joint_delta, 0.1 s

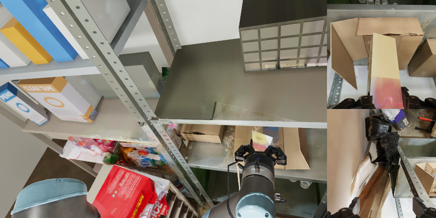R joints 45 -127 111 -94 -70 -42, 372 -360 428, 47 1 -88, -1 100 1, 87. L joints 27 -85 133 -173 -42 -47, 513 23 225, 84 0 -54, 0 100 0, 47. Camera 140 -3 929, 54 43 -73, 24 -90 -35

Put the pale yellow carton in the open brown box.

L507577491364535557460
